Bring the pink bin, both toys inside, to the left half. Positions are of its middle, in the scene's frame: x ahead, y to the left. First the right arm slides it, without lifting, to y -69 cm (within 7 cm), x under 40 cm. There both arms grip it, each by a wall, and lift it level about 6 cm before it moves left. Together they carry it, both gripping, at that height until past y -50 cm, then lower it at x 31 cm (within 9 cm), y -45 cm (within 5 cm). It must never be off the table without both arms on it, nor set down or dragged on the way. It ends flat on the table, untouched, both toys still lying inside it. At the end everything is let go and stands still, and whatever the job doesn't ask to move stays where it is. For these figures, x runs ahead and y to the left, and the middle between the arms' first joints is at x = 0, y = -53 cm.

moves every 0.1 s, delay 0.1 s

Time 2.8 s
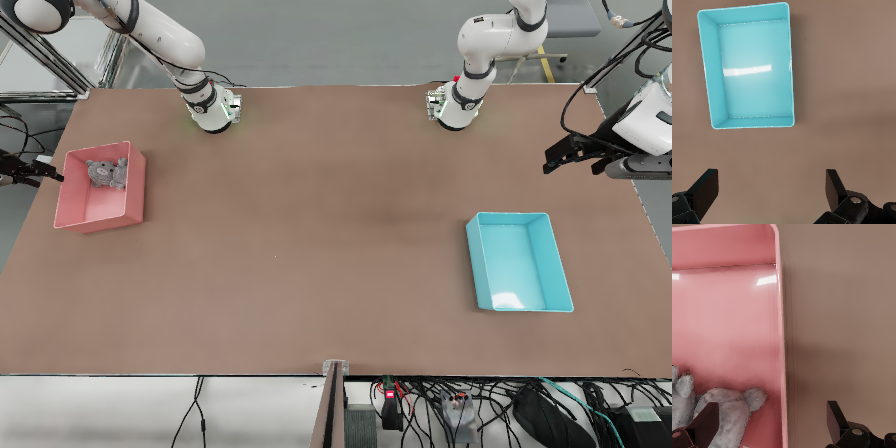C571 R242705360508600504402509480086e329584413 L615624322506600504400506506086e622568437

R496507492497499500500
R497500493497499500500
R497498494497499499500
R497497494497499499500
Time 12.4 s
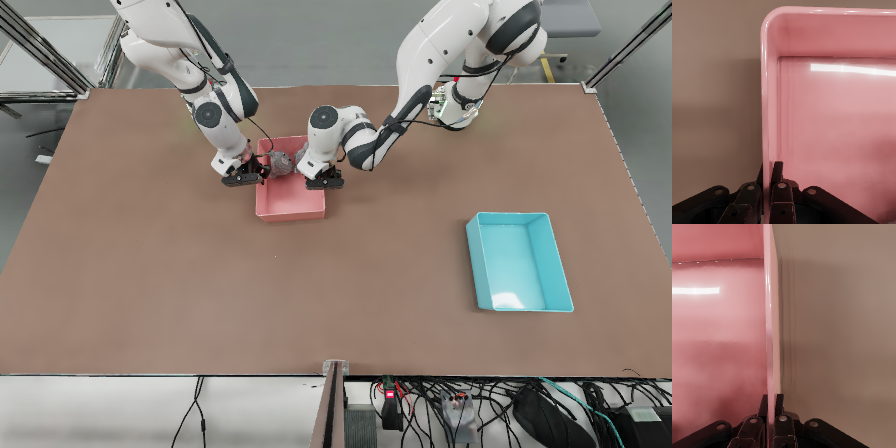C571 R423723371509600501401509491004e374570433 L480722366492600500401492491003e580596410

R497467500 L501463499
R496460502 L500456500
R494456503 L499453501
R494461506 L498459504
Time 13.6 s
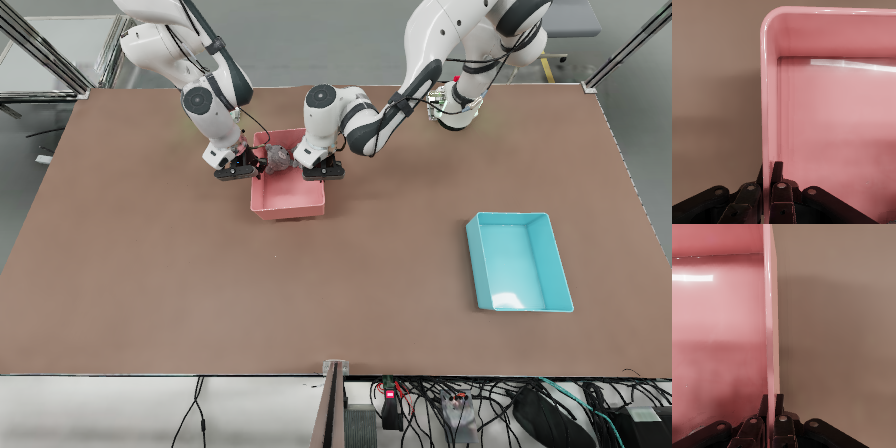C571 R424709369509600502401509490004e369567444 L481707365493600496401493491003e583590415

R496495506 L500493503503501502497
R497497504 L501494501
R498499503 L502497501
R498501502 L502499501
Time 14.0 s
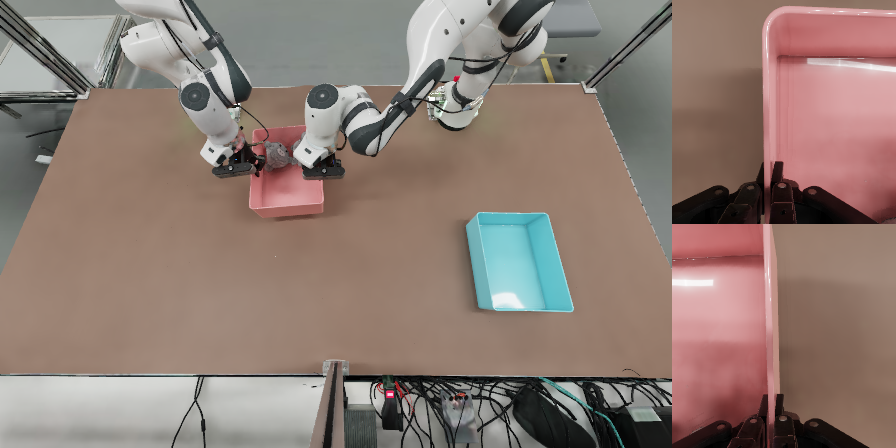C571 R423707370509600501401509491004e368566446 L480705366491600499401491491004e584589414

R498503501 L502500500
R498503500 L503501499
R499503499 L503501499
R499503499 L503501499
R499503499 L503501499
R498503499 L503501499
R498503499 L503501498
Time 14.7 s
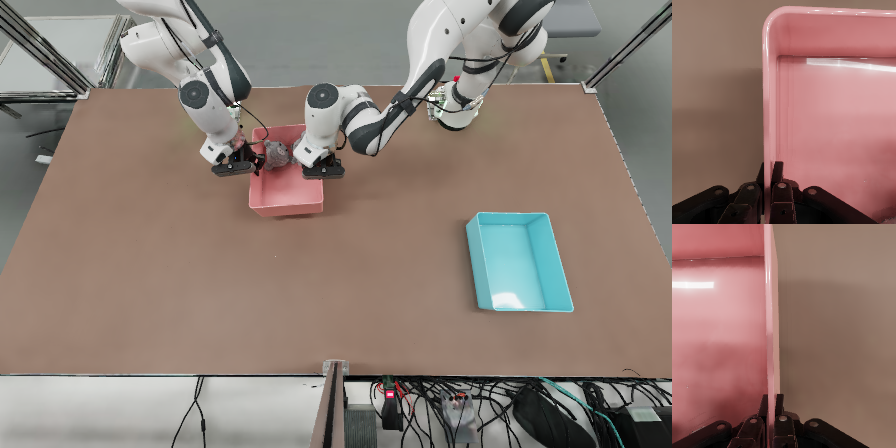C571 R423707371509600501401510491004e368566447 L480705366491600500401491492004e584589415

R498503499 L503501498
R504503499 L508501498
R510502499 L514501499
R519503499 L523501499
R526503499 L531501499
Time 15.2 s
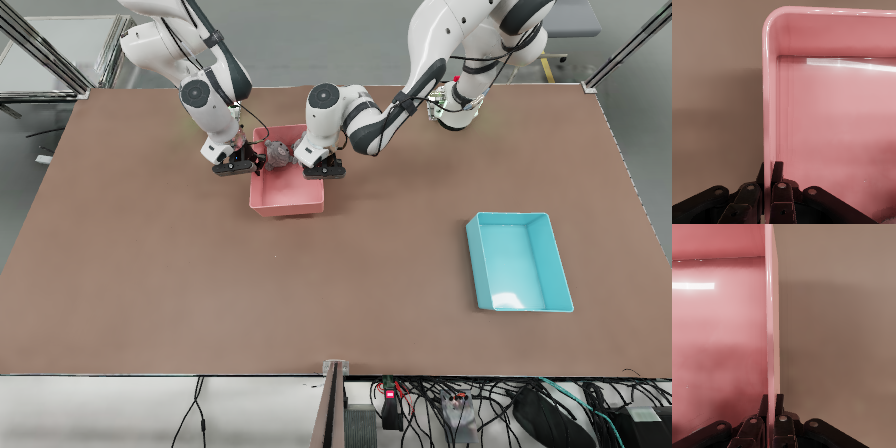C571 R424707371510600500401510491004e368566447 L481705366491600500401491492004e585588415

R536503498 L540501499
R542504496 L547501498
R551505496 L555501498
R556505495 L561501499
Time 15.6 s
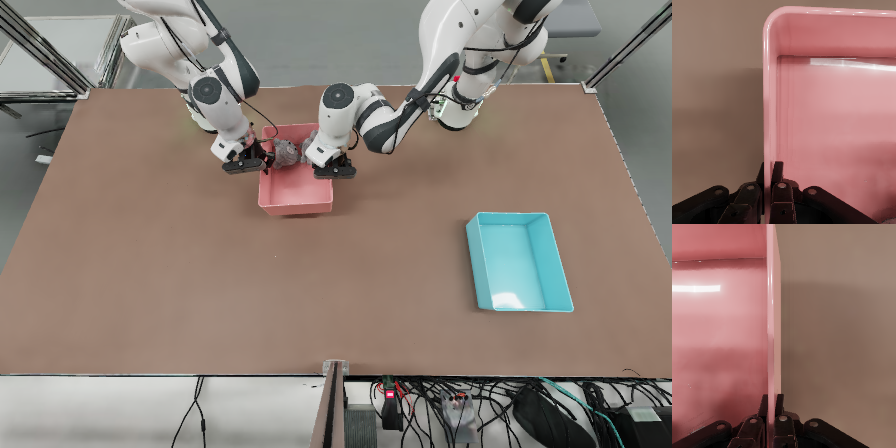C571 R433706372511599500401511492004e371567445 L490705367491600501401491493004e590584417

R563506496 L567502499
R567506496 L572501500
R569506496502499503497 L574501501
R570505496502499503497 L575501501
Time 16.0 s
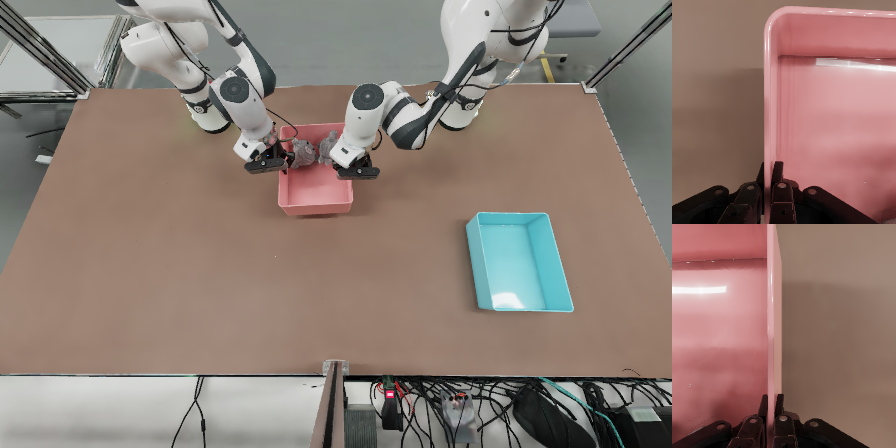C571 R450706372511599499401511492004e376569438 L507705366491600501401491493004e598577423

R570505496502499503497 L575500501
R570505496501500503497 L574500500
R564510496501500503497 L568505500
R558515496501500504497 L563509499
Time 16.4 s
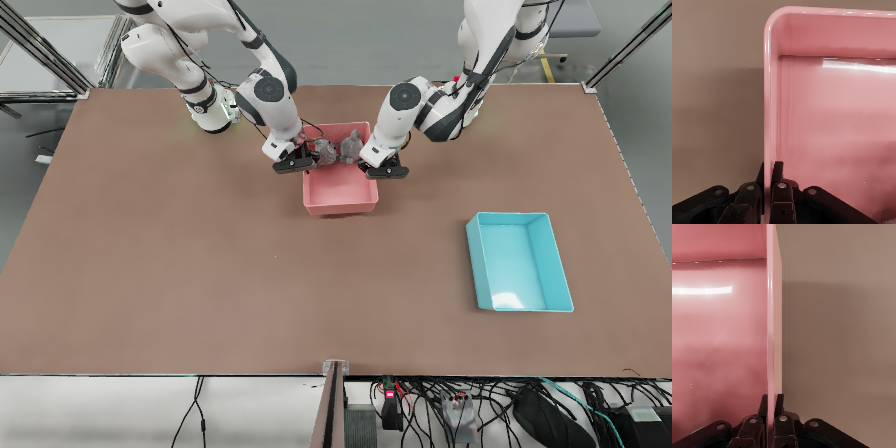C571 R471706372512599500401512491004e384574430 L527705367491600501401491492004e605571431

R540526495501500504497 L545521499
R525535494501500504497 L530531497
R511539494501500504497 L515534496
R503539493500501504497 L507535494
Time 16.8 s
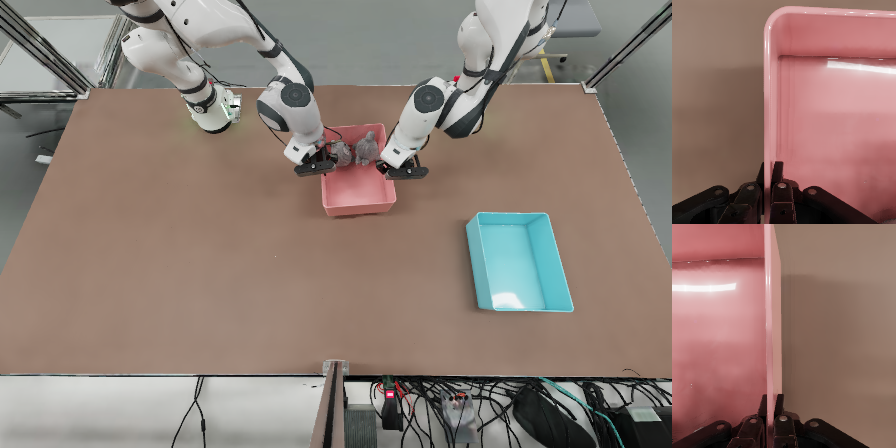C571 R483711373512599501401512490004e391579423 L540710369491600501401491490004e608570435

R498535494500501504497 L502531491
R496531494499502504497 L500527490
R496528493499501504497 L500523490
R496526493499501505497 L500521491
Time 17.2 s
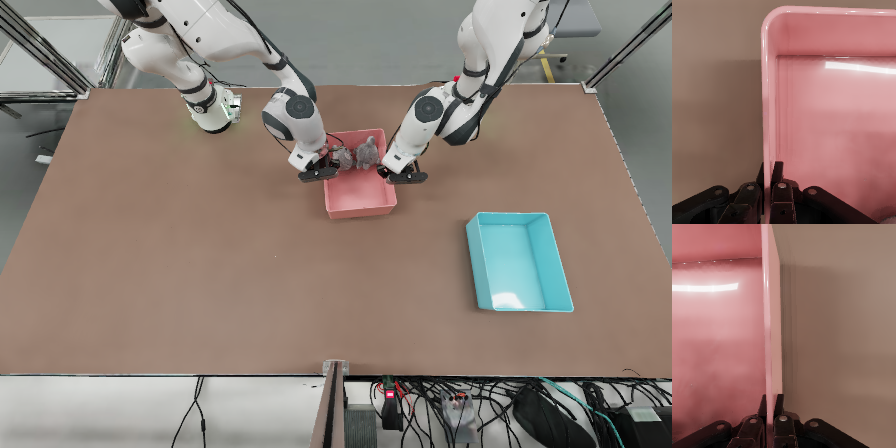C571 R485719373513599502401513490004e395583419 L542718369490599501401490491004e607572430

R496524493499501505497 L500519491
R495523494499501504497 L500518491
R495521494499501504497 L499516492
R495519494499501504497 L499514492
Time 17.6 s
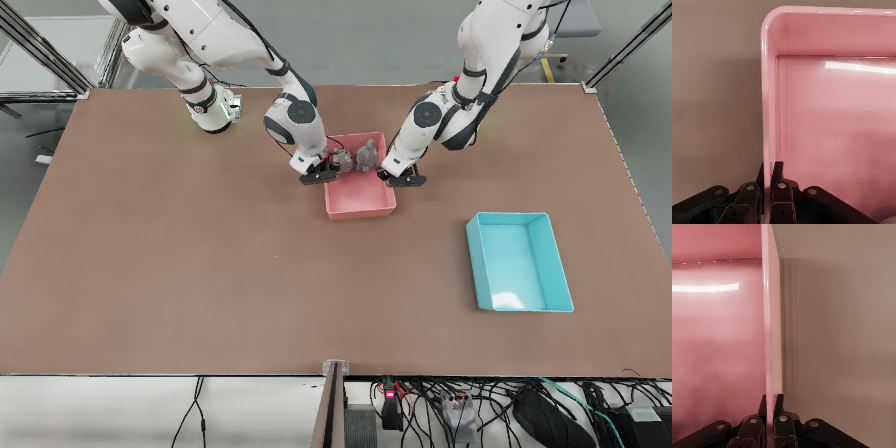C571 R485723373513599502401513490004e396585418 L542721369490599501401490491004e606573427

R494513496499501505497 L499507495
R494508497499501505497 L499502498
R494508497499501505497 L499502498
R494508497499501505497 L499502499
R494508497499501505497 L499502499
R494508497499501505497 L499502498
R494508497499501505497 L499502499
R494508497499501505497 L499502499
R494508497499501505497 L499502499
R494508497499501505497 L499502499
